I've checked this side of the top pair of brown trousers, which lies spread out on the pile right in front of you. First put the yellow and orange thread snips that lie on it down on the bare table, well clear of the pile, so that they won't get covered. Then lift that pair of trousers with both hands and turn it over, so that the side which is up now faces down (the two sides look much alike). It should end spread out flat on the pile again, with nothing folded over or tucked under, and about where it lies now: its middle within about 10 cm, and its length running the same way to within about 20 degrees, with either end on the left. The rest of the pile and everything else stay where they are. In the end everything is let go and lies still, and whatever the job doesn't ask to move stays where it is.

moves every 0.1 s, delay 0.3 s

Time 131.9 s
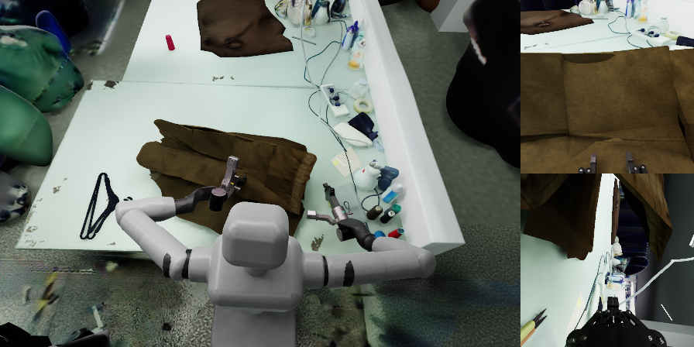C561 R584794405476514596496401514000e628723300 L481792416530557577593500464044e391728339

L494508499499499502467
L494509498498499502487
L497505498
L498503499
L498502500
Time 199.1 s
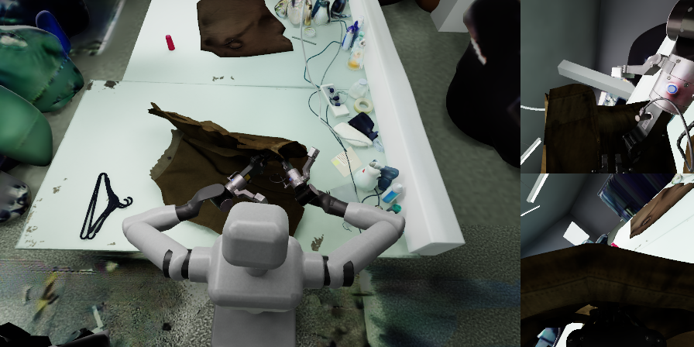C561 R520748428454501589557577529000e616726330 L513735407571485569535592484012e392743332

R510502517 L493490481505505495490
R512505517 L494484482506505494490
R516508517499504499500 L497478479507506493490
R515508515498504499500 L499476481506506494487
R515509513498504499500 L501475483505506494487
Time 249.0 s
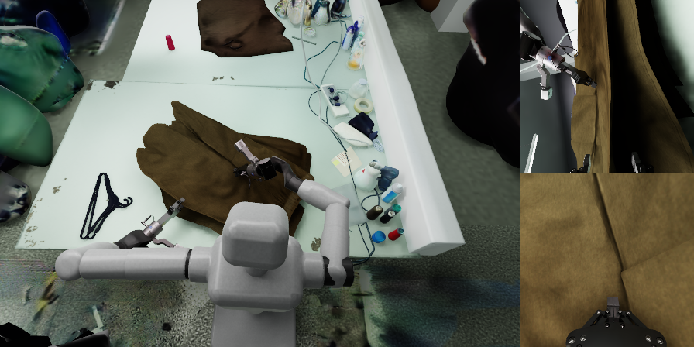C561 R473798425440570538569522569000e575739353 L418793380558515580475597500063e373709295

L504497503501500499460
L504496502501501499460
L504497501501501499467
L503497501501501499479
L501499501501500500493
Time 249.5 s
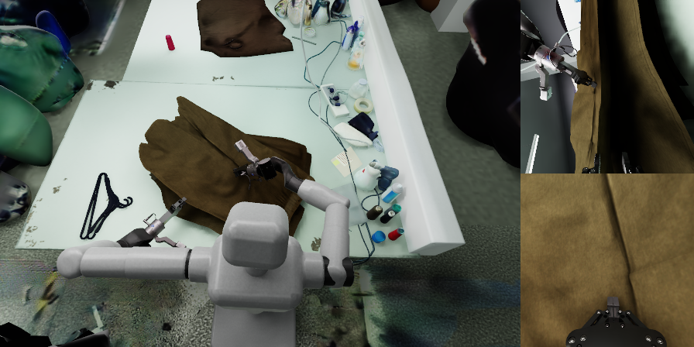C561 R473798425440570538569522569000e575739353 L418793382558515580475597500027e373710297

hold
hold
hold
hold
hold
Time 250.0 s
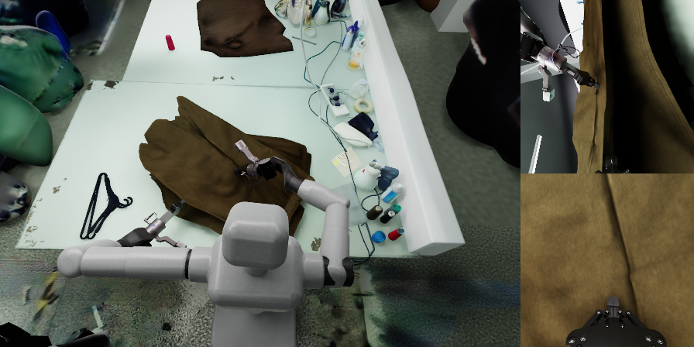C561 R473798425440570538569522569000e575739353 L419792382558514580475597502000e373710297

hold
hold
hold
hold
hold
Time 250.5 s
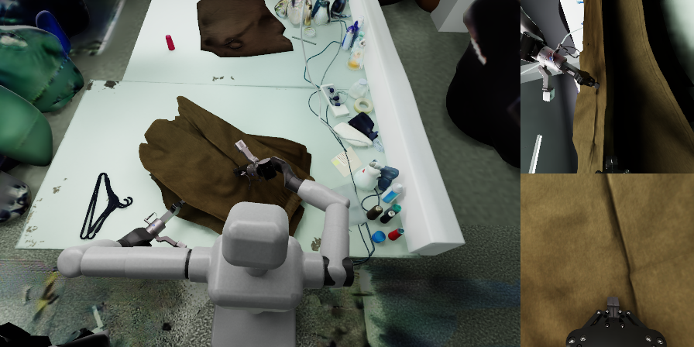C561 R473798425440570538569522569000e575739353 L419792382558513580475597502000e373710297

hold
R500502500 L491502492499501499500
R500504500 L482504484498502498500
R500503500 L468504486496504499540
R500503500 L461502492496505500540
R500503500 L456498505497505501540
R500502500 L457495512497506502540
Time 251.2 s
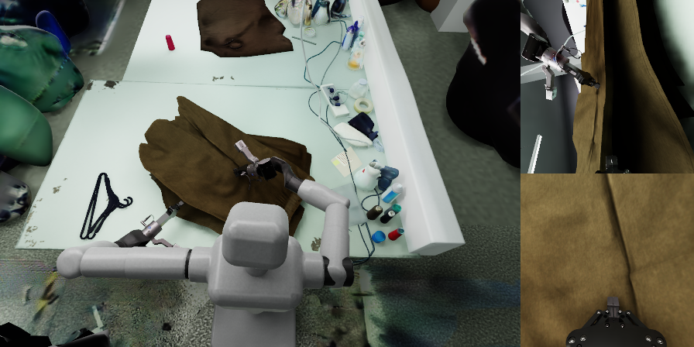C561 R473799425440570538569522569000e575739353 L414793377562514577479598499008e373710297

R500502500 L464494515498505502530
R500502500 L470495513498504502518
R500502500 L482497508499503501505
R500502500 L488497506
R500502500 L495498503
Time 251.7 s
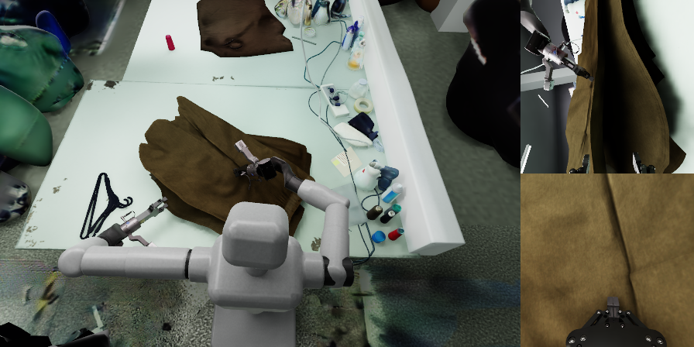C561 R473799425440570538569522569000e575739353 L396792379568519571477597495067e373711298

R500502500 L498499501
R500502500
R500502500
R500502500
R500502500
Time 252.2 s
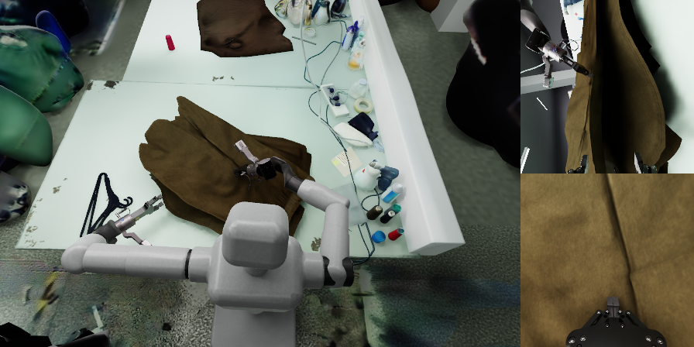C561 R473799425440570538569522569000e575739353 L392791381569520569476597496070e373712300

R500502500
R500502500
R500502500
R500502500
R500502500
R500502500
R500502500
R500502500 L503498512497498501500
R500502500 L506495523496495501500
R500502500 L512489531497493500500
R500502500 L516491531497494500500
R500502500 L518493527499497499500
R500502500 L518497522
R500502500 L518502519
R500502500 L519502519
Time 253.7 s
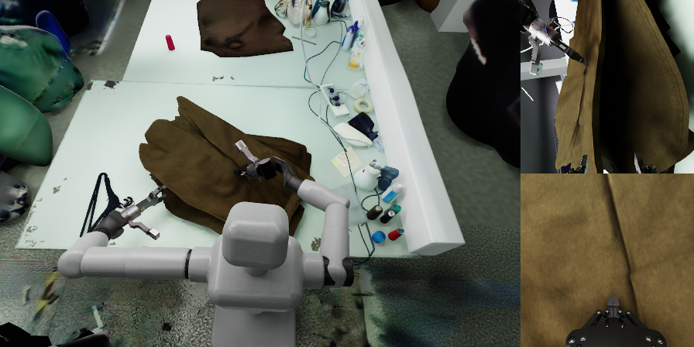C561 R473799425440570538569522569000e575739353 L395790393562527574475596486070e373710298

R500502500 L516501516
R500502500 L512500512
R500502500 L508500507
R500502500 L505500505
R500502500 L503500503
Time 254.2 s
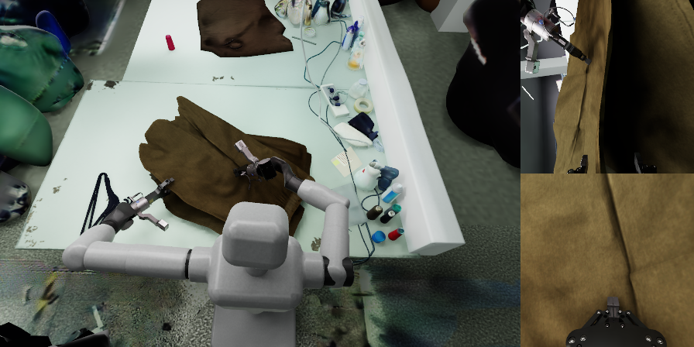C561 R473799425440570538569522569000e575739353 L403790402562526574475596486070e373712303

R500502500 L502500502
R500502500
R500502500
R500502500
R500502500
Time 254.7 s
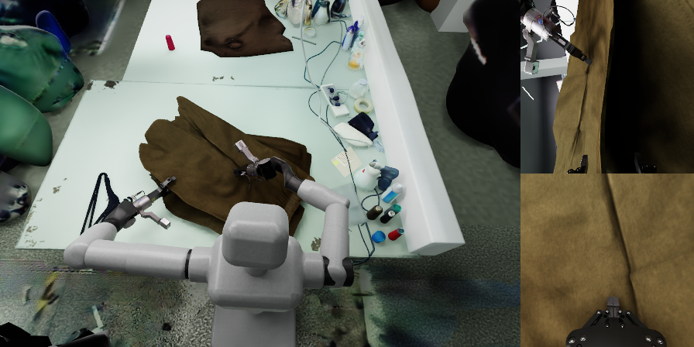C561 R473799425440570538569522569000e575739353 L404791403562526574476596486070e373713304

R500502500
R500502500
R500502500
R500502500
R500502500
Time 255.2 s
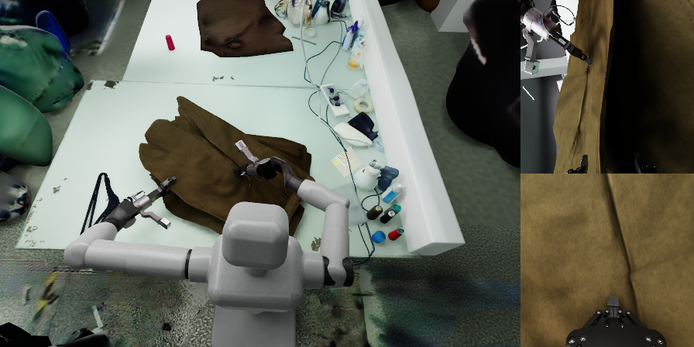C561 R473799425440570538569522569000e575739353 L404791404562526574476596487070e373713305

R500502500
R500502500
R500502500 L501499500505500496500
R500502500 L501497501509500492500
R500502500 L501503499505501495460
R500502500 L501506498500501499460
R500502500 L500503499499500500460
R500502500 L500501499500500500460
L501500499500500500471
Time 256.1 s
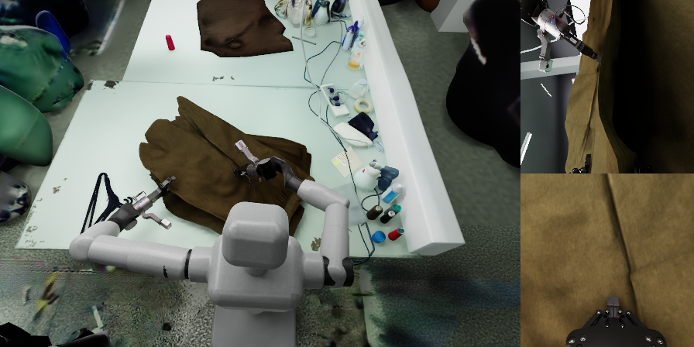C561 R473799425440570538569522569000e575739353 L404789404564515576483598495050e374715309

R500502500 L501500499500500500481
R500502500 L500500500500500500482
L500499500500500500483
hold
hold
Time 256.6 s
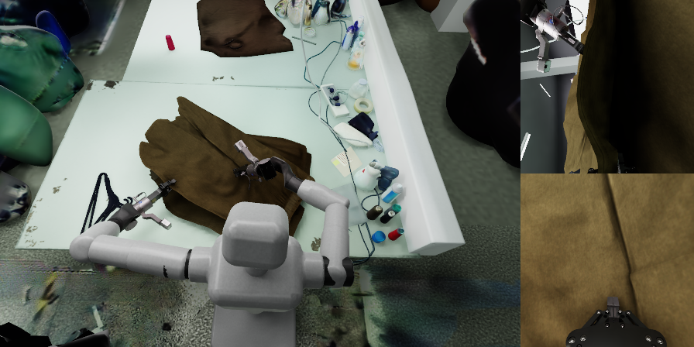C561 R472799425440570538569522569000e575739353 L404790404564516576482598495018e374715309

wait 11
R500500499 L500503499
R500498499 L500506497
R499497494 L501510490
R499497491 L501512483499498500490
R498499488500499500500 L501512478499497500490
R497500486 L500511475498496500490
R497501486500498501500 L500510475498496501490
R497501486 L499510475498496501490
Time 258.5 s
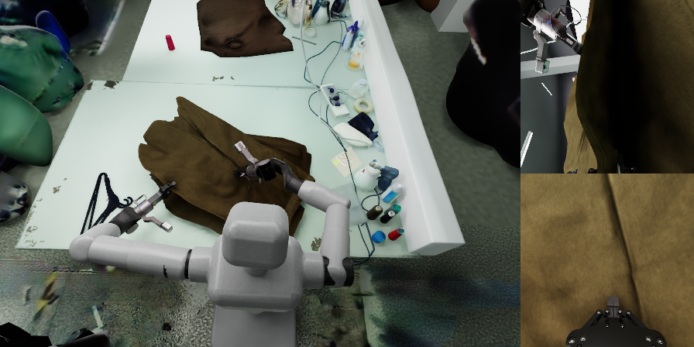C561 R472798422440571538569522569000e576740353 L404791401562514577483598496018e374715308

R498501487 L499510475498496500490
R497502487 L499510474498496500490
R498502487500499500500 L499509475499497500490
R498501487 L499509475499497500490
R498501489 L500509478498497501490
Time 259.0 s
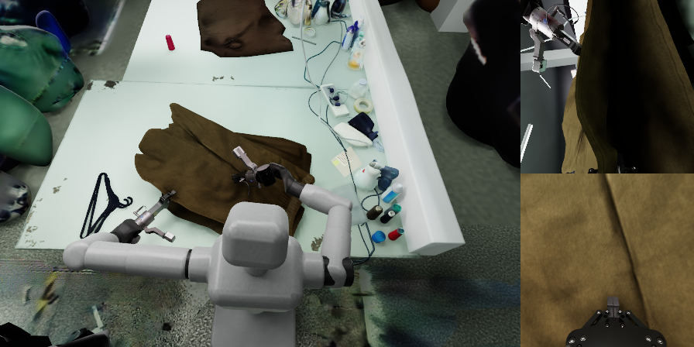C561 R471799416439570537568522570000e579741351 L405794390557514581483598495017e373713302

R499501491e502508495 L499509481498497501490
R499501494e502507496 L499507487
R499500496 L499506490
L499505494
L499505495
